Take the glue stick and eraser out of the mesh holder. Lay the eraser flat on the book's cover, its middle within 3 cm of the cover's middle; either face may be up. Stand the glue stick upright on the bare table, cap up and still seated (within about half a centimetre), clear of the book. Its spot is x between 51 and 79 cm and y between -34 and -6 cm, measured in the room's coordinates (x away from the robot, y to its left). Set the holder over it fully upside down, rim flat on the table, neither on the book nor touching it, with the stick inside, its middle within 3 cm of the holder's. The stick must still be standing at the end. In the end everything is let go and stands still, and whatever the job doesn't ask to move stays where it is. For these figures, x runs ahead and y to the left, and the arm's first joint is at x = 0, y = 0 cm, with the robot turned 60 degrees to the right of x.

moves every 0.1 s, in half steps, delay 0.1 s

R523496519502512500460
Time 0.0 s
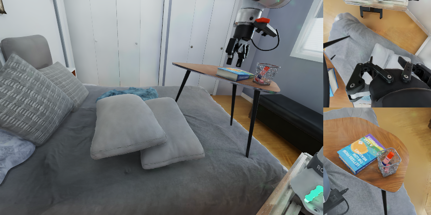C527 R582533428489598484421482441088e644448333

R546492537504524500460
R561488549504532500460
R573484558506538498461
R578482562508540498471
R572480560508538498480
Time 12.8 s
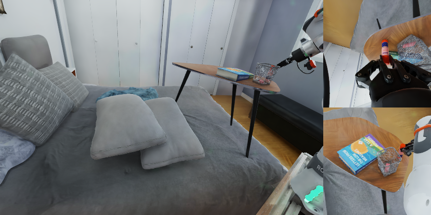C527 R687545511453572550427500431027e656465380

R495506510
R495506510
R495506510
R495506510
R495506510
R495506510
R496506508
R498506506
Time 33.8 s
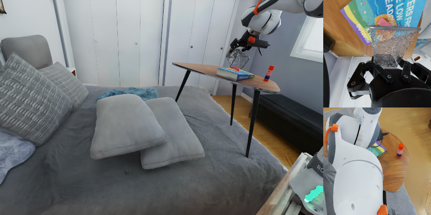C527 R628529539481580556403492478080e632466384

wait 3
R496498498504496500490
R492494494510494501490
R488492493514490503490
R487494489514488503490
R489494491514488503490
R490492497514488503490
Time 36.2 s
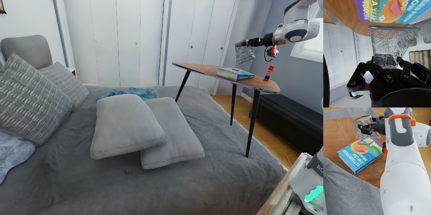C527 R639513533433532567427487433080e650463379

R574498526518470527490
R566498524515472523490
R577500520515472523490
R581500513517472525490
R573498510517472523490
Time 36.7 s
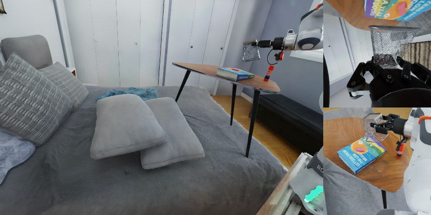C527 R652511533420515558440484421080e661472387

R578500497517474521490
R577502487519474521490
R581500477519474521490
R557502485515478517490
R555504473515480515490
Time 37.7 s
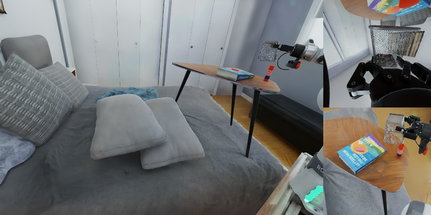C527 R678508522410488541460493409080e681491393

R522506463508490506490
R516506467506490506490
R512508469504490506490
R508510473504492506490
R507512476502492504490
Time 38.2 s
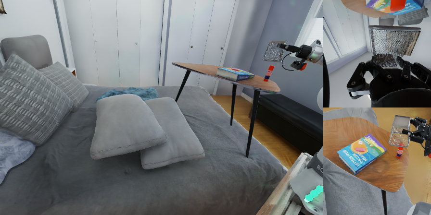C527 R683507516409484538462497407080e684493391

R507512478502492504490
R507512476502492504490
R507512476502492506490
R503514480500492504490
R501514484500494504490
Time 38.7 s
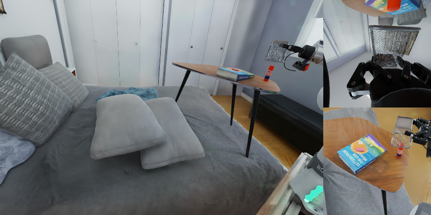C527 R685506513408482536463499407080e685493390

R497514488498494504490
R493514490498494504490
R493514490498494504490
R493514490498494504490
R496514492498496504490
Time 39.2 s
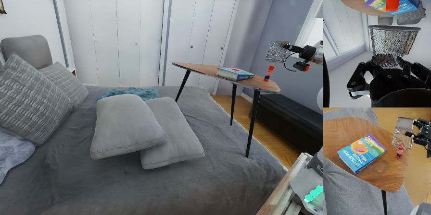C527 R685506512408481535464499407080e686493390

R498510496
R500504498
hold
hold
hold
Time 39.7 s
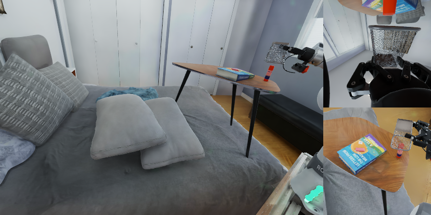C527 R685508511408480534466498406080e686494391

hold
R500528500
R500558500
R500560500
R498580500
R496590500
R494572500
R492578498500496494490
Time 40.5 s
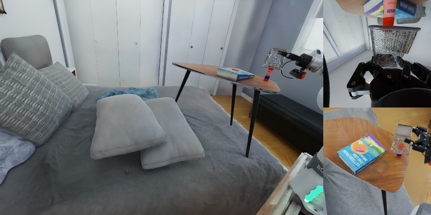C527 R686518512409478535464497407080e687498392

R492576498500496494490
R492570498500496492490
R494566498500496494490
R494560498500496492490
R494552500502496492490
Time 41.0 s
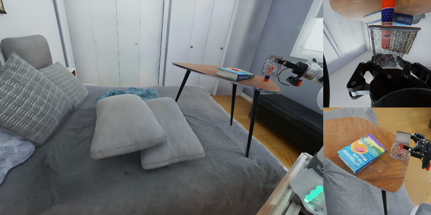C527 R686530511409478536464497407080e689503393

R494546500502496492490
R494540500502496492490
R494536500500494492490
R494534500500494492490
R494534500500494492490
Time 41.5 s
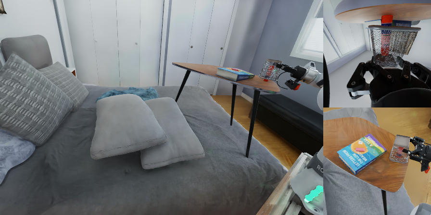C527 R686535511409478536464497407080e689506394

R494534500500496492490
R494530500500496492490
R494524500502496492490
R494520500502496492490
R494516500500496492490
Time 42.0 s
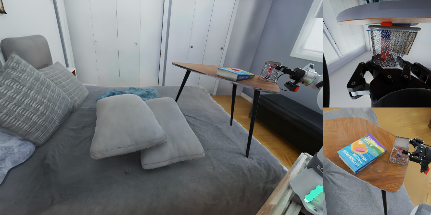C527 R686538511409478536464497407080e689507394

R492516500500494492490
R492516500500494494490
R494512502500496494490
R496510502
R500506500
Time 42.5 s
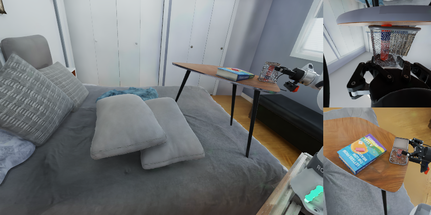C527 R685540511408480534466498406080e689509395

R502504500
R502504500
R502504500
hold
hold
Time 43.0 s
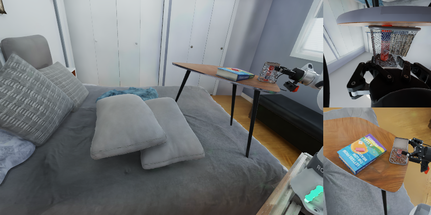C527 R685540511408481533466499406080e689510395

R500504500498500500514
R500502500498500500508
R500502500498500500508
hold
R500496502
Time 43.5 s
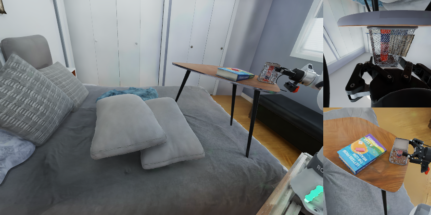C527 R685541511408481533466499406088e689510395

R498494502
R498492502
R498492502
R500492502
R500494502
R500494502
R500476502
R500456500
R502438500
R502428500
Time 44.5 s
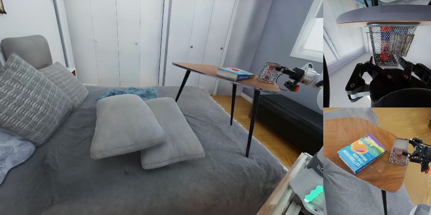C527 R685538511407482533467498406088e689509395

R523428491
R545434481
R555450477
R555464477502502506500
R545474479502500506500
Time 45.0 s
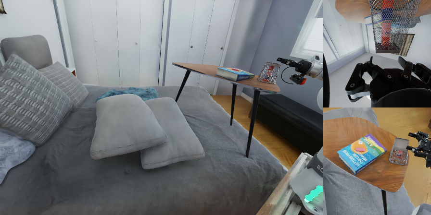C527 R690527510407483534466498406088e690504393

R531482484502500506500
R523486489
R519488491502498506500
R520488493502498506500
R523490491502498506500
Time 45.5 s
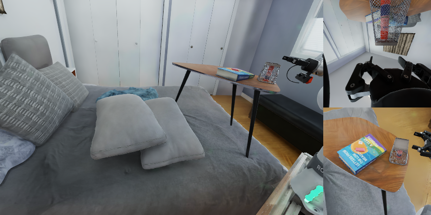C527 R695524508408483534465498406088e692505391

R523492491504500506500
R520494493504500506500
R514496493504498506500
R510498495504498504500
R508498498504498504500
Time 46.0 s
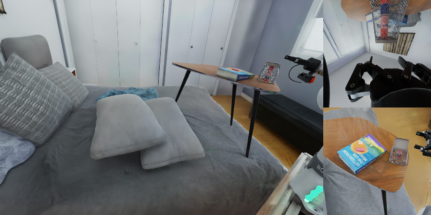C527 R697523507408483535465498406088e693505391

R506498498
R506498496
R506500496
R506500498
R504498500
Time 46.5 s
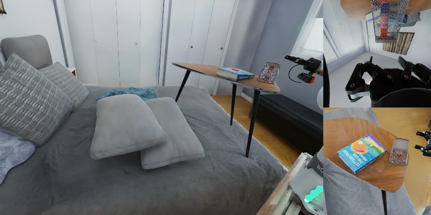C527 R698523507408482534466499406088e693507391

R502498500
hold
hold
hold
hold
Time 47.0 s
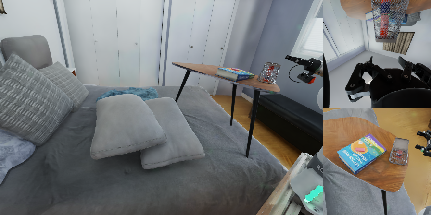C527 R698523507408481533466499406088e694508391

hold
hold
hold
hold
hold
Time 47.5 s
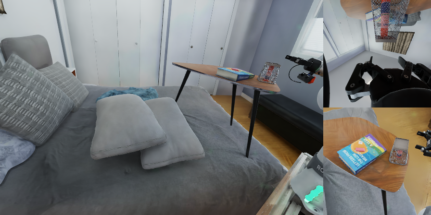C527 R698523507408481533466499406088e694508391

hold
hold
hold
hold
hold
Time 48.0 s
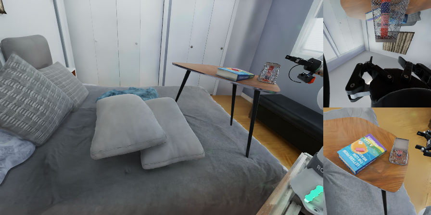C527 R698523507408481533466499406088e694508391

done
